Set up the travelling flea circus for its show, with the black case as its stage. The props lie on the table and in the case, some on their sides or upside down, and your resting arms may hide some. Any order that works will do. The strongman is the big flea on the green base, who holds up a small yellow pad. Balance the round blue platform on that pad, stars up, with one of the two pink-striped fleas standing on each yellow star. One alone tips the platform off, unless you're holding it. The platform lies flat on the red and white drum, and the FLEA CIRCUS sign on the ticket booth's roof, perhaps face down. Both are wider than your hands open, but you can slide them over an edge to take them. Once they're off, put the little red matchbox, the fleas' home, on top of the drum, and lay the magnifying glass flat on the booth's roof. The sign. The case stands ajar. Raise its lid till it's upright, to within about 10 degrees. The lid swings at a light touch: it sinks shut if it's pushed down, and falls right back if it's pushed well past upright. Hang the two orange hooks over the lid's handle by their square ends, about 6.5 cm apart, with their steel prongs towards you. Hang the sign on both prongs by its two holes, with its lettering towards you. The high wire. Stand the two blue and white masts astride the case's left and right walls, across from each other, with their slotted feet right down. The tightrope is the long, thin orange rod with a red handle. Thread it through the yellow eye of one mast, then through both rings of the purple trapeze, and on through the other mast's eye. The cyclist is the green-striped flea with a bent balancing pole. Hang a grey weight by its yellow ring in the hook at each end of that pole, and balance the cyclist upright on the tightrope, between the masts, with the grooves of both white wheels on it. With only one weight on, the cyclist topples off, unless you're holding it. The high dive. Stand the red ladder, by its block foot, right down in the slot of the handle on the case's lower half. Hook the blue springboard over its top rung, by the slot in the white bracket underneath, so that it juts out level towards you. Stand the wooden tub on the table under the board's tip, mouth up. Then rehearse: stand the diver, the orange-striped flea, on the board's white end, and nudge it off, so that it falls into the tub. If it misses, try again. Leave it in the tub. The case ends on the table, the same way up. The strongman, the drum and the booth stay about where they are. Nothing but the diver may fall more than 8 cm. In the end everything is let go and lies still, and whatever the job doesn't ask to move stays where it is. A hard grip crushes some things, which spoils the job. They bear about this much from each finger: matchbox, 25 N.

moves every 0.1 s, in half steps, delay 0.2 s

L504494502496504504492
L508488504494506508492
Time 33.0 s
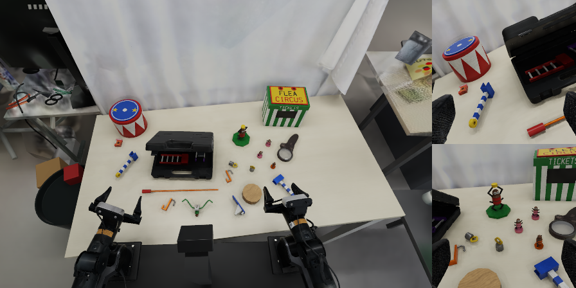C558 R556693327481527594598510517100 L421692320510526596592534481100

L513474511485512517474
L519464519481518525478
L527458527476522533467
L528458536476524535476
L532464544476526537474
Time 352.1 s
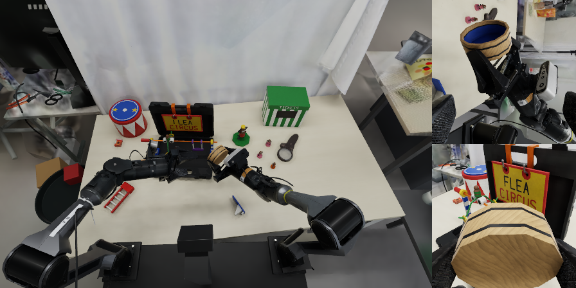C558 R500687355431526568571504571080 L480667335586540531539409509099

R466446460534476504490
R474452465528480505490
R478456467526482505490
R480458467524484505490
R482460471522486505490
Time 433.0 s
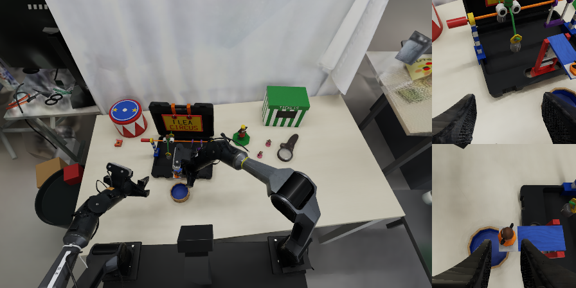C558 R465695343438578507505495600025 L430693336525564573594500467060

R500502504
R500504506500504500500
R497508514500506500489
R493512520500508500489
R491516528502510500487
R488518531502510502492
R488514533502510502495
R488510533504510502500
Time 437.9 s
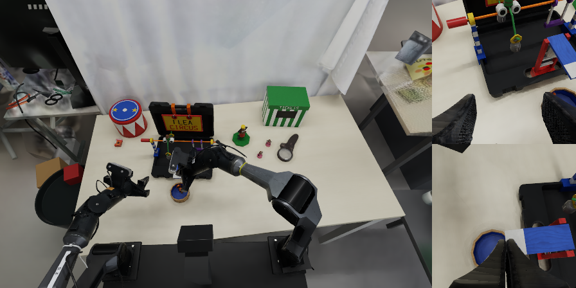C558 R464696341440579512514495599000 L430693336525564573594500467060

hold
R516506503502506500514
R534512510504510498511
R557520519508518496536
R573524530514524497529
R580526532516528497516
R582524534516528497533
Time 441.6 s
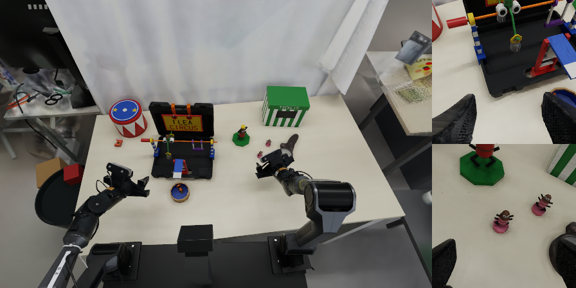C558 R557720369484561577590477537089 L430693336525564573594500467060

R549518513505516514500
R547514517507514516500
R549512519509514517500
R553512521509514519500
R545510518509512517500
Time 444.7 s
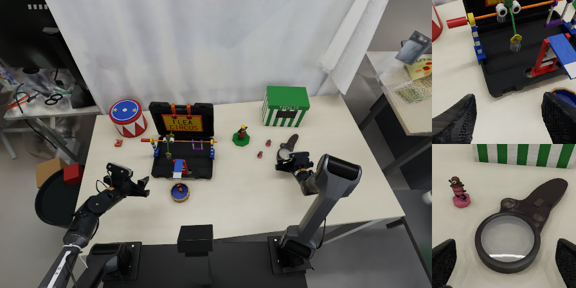C558 R583732380491551586599500511089 L430693336525564573594500467060

R497510526
R497506518
R497506516
R497506516
R497506518
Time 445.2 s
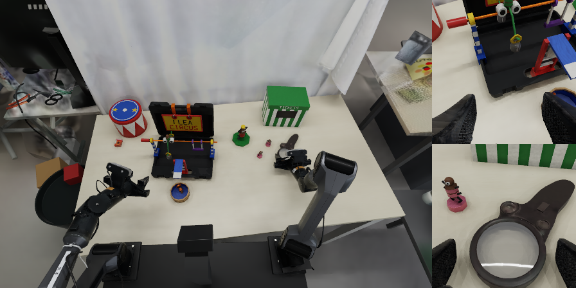C558 R583734384490550586599500511089 L430693336525564573594500467060

R497506516
R497506514
R499506512
R500506508
R500506504
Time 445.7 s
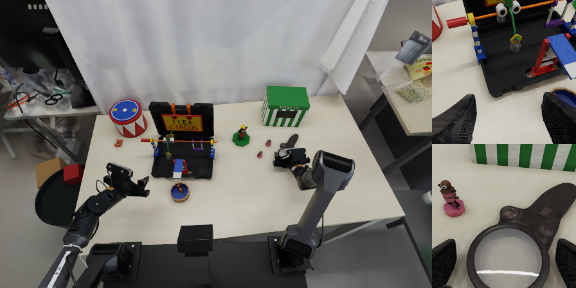C558 R582735387490549586599500511089 L430693336525564573594500467060

R498504502
hold
R498502502500500500473
R500502502500500500473
R500502502500500500485
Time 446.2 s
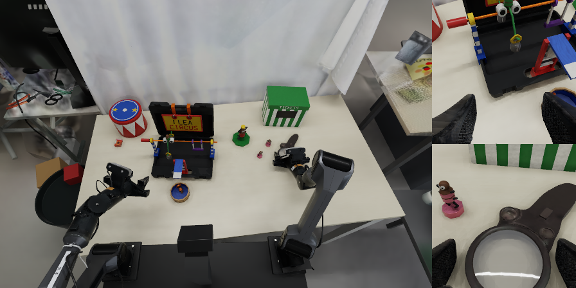C558 R582736388490549586599500511083 L430693336525564573594500467060

R500502500500500500491
R500502500500500500491
R500502500500500500491
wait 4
R498492500
R500482498
R500456498
R498430498500502500490
R498398498500506502490
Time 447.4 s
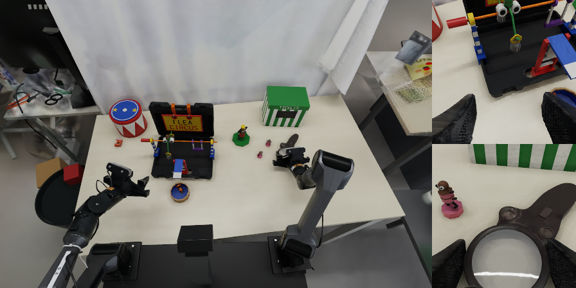C558 R583735388491550586599499511072 L430693336525564573594500467060

R494382498500508502490
R494374502500512502490
R494370508500514502490
R495368526500516502490
R494368538502516502490
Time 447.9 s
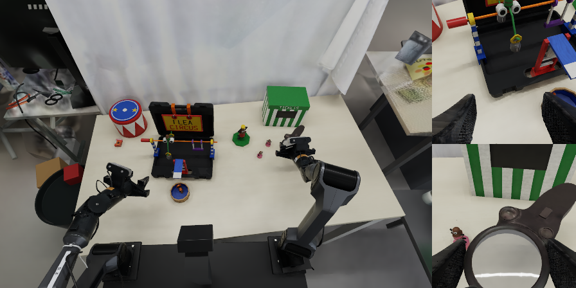C558 R582715389496550587600499505072 L430693336525564573594500467060

R493376554502518502490
R491386564502518502490
R492408570502520502490
R494426572502520502490
R496448566500520500490
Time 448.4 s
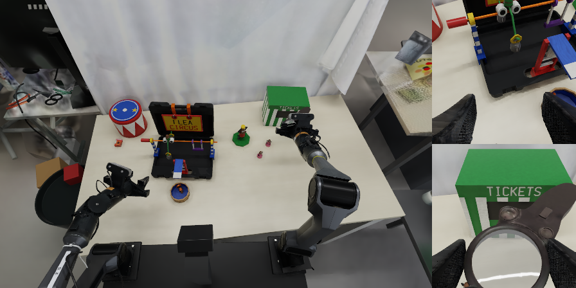C558 R581691400505550587600500494072 L430693336525564573594500467060

R496464568500524502490
R496470574502528502490
R498472578504528500490
R500478578504530498490
R500486578504534498490
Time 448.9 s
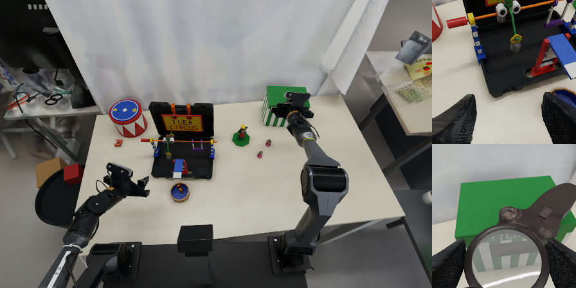C558 R578684416516550585598501481072 L430693336525564573594500467060

R502490570504534500490
R503494560504534500490
R505496550502530498490
R508496538504528500490
R508494530504526500490
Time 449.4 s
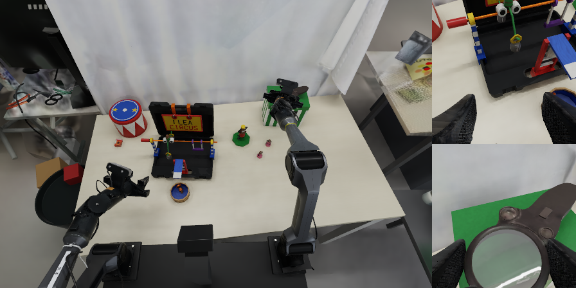C558 R576686433533550580593500462072 L430693336525564573594500467060

R509488519504520500490
R507488510504516500490
R508488506504514500490
R508490506504512500490
R508492506504512500490
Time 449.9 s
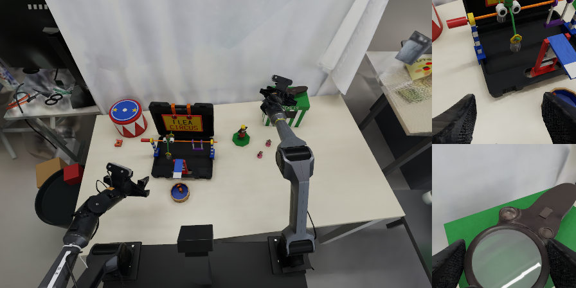C558 R575689440542550576587499452072 L430693336525564573594500467061

R508490504504512500490
R508488502504510500490
R508488498504508500490
R508482496506506500490
R508478494506506500490
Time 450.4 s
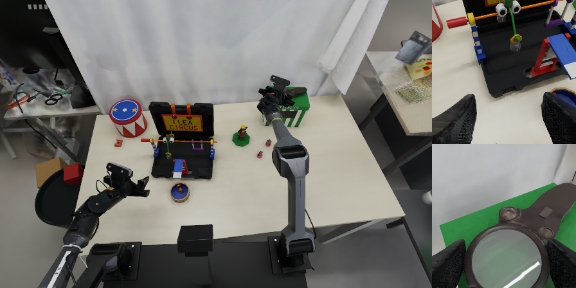C558 R575692441546550573585499448072 L430693336525564573594500467061

R508476494504504500490
R508476494
R508476494
R508476494
R508478496
R506480496
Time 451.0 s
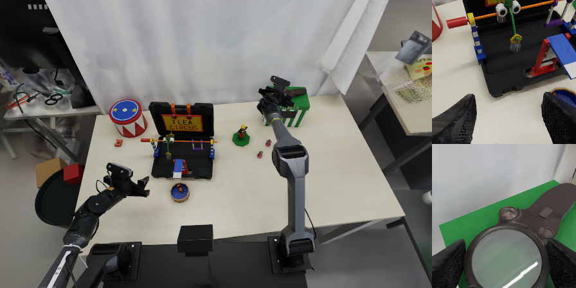C558 R575693441546550573585501447072 L430693336525564573594500467061

R506486498
R504490500
R502494500
hold
hold
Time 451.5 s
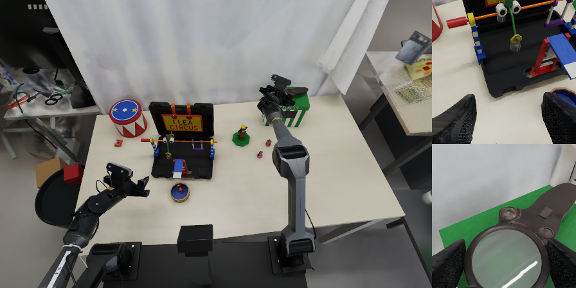C558 R576691441547550573584501446072 L430693336525564573594500467061

R502504502
R502508502502500498490
R502518504
R500530504
R498534504
R494536506
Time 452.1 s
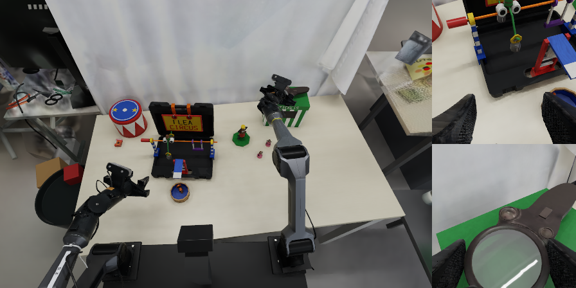C558 R577690441548548573583500445072 L430693336525564573594500467061

R494534506
R494530506
R494526504496496500514
R492524504496496500506
R492524504
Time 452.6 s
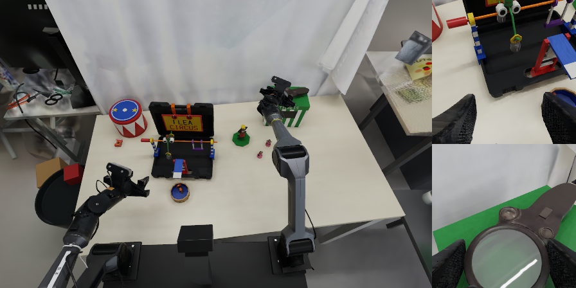C558 R577692441549547574583501445073 L430693336525564573594500467061

R494524504
R496522502
R496518500
R498512500
R498506500498500500511
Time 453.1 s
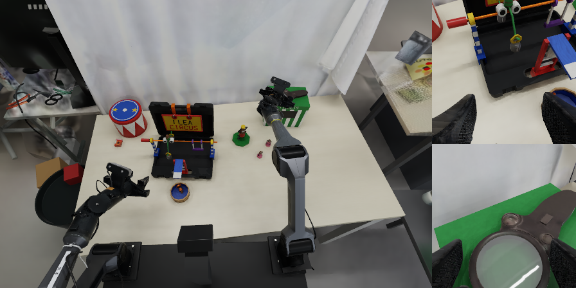C558 R576694442548547574584500446078 L430693336525564573594500467061

R500502500500500500511
R500500500500500500507
hold
hold
hold
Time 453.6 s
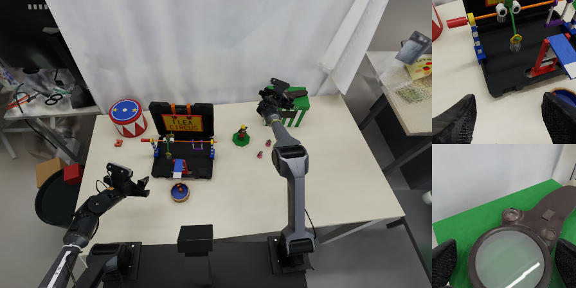C558 R576695442548548574584500446088 L430693336525564573594500467061

hold
R498498498
R496496496
R489490483
R483480473
R485478479
R485472479
R487476477
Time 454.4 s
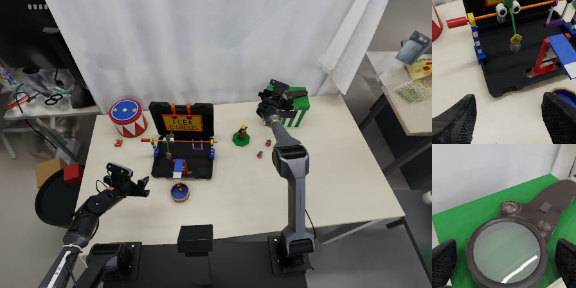C558 R575695439547549573584499446088 L430693336525564573594500467061

R487478475
R489478479
R491478481
R493480482
R497484486
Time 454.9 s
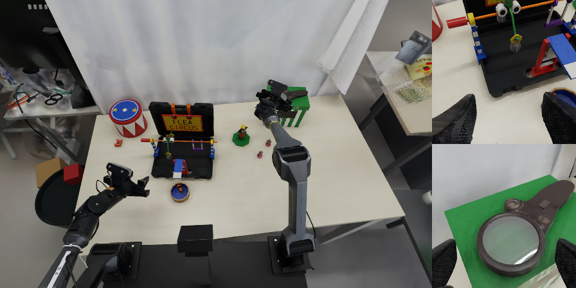C558 R572692436546549574585500447088 L430693336525564573594500467061

R497484486
R495484484
R497484486
R501486490
R504488492
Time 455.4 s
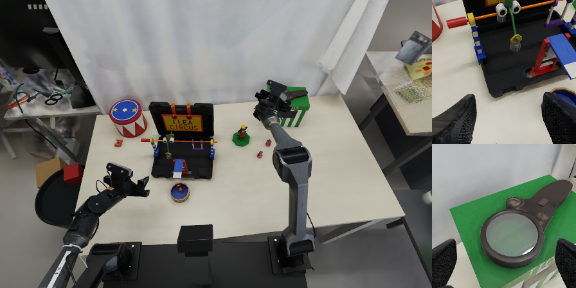C558 R570691434546549574585500448088 L430693336525564573594500467061

R504490492
R504490492
R504490492
R504492494
R502496498
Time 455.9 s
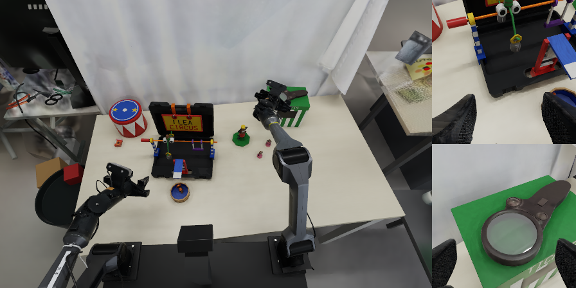C558 R570690433546548574585500447088 L430693336525564573594500467061

hold
hold
hold
R491500487496498504479 L499496510498496496505
R481500475490496505479 L495490520496492492505
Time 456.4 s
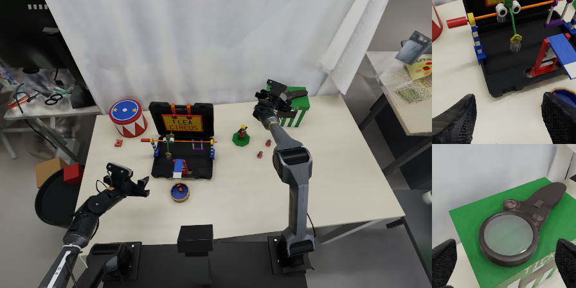C558 R570689433547548574584500446088 L430693336525564573594500467061

R471510452483494509460 L490480536495484486515
R461522436477492513468 L487478549491478479513
R463528436477492513482 L487480547489476479506
R467538436479494511495 L485484547489476481513
R471546434479494511500 L483486549491476481513
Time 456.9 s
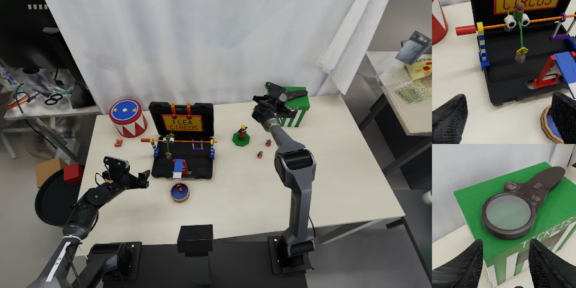C558 R566690425543556571586500449039 L429689342524563573596492475077

R474554430479494511500 L483486553491476479507
R479540451485496509500 L486490539493482486500
R478540453487494509500 L484492541493482486509
R473544448487494511500 L482492545493480486508
R469552438485494513500 L479492551491478481500
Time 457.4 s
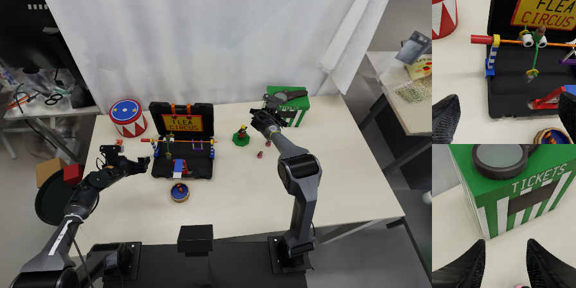C558 R562698411538567563587497450036 L426687351522566572597478491092

R472540454489494511500 L484496537493482486500
R472540454489494513500 L484498539493482486500
R471544448487494515500 L482500543493480486500
R467552438483494515500 L479498551491478481500
R472542454487496511500 L482500539493482486500
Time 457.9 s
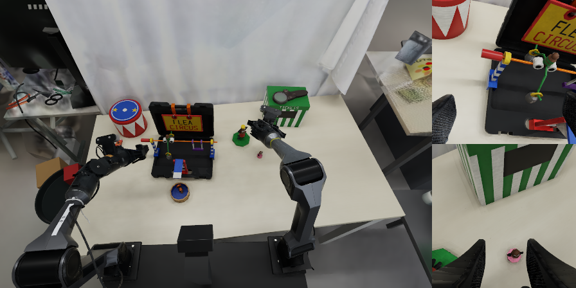C558 R558706399533575557588496453036 L423685360519567572594467505098

R470540454487494511500 L482502541493482486500
R471544448487494513500 L480504545493480484500
R467550438485494513500 L475504553491476481500
R469546444487494513500 L471508563491470477500
R472540454489494511500 L466512572489466475500
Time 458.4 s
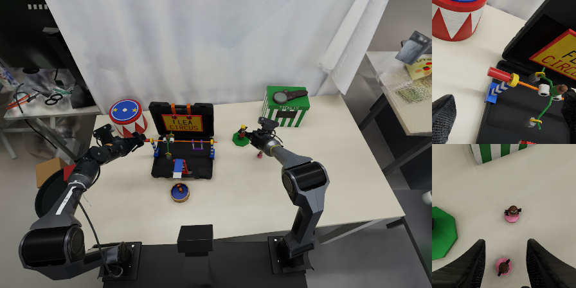C558 R554715387528582549589497455036 L420685370517568571588457520098

R479524475493496510500 L473510553491474481500
R485514489498498508500 L469514554493474480500
R488506497500498506500 L467518560491472477500
R490504501 L473516549493476482500
R490504501 L471520551493474480500
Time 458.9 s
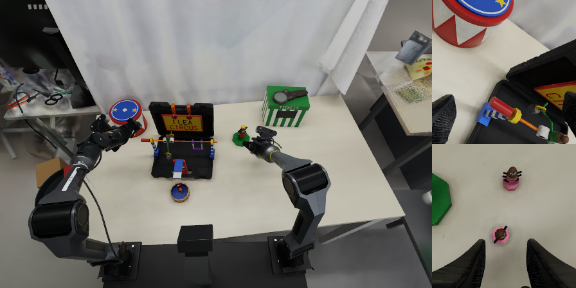C558 R552720380524586545590498457036 L414687383513570570575447540098

R490504501 L465524558493470480500
R492502502 L469520546493476484500
R496502500 L467524548493474482500
L463530554493472480500
L470526544495476482500
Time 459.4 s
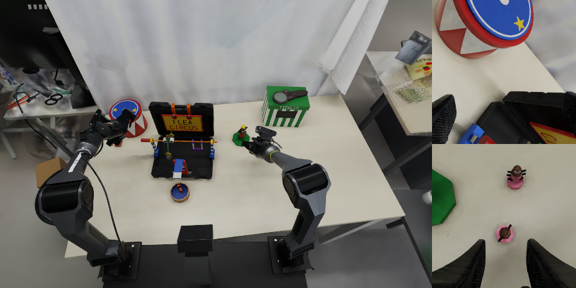C558 R551720380522587545590500457036 L408691394509572569557439555098

L466532544495472482500
L461536550493470480500
L468530542495476484500
L464534540495474482500
L466536538495474484500
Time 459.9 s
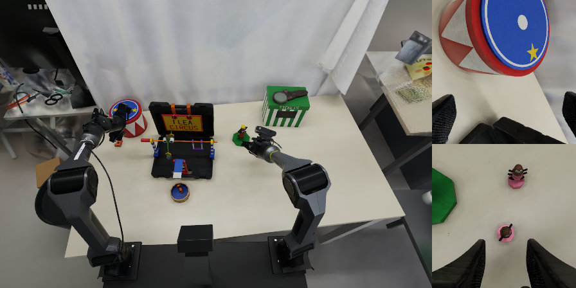C558 R550720380521587545591500457036 L401698405506573568536435567098

L466534538495474484500
L468534530495478486500
L473530525497482488500
L477524519499486490500
L481518515498488492500
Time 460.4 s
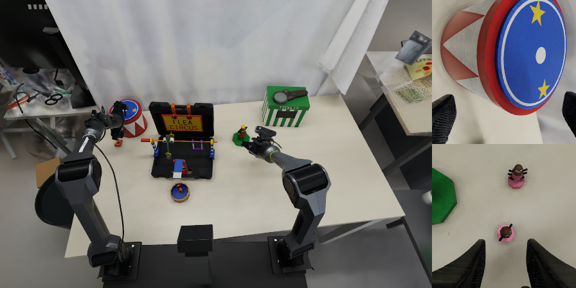C558 R550720380521587545591500457036 L395705412503575566515434574098

L485514513498490494500
L487512511498490496500
L490510507498494498500
L490510507498494498500
L490512507498494498500
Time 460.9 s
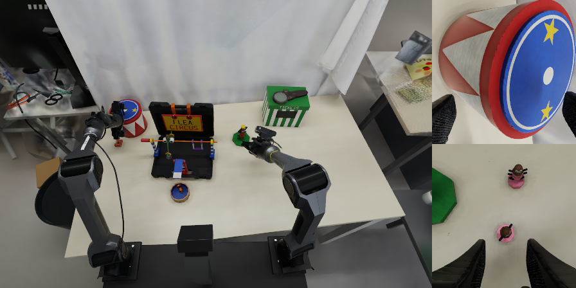C558 R550720380521587545591500457036 L393708416502575566505434575098

L488510507498494496500
L490508503
L492504502
L496502500
hold
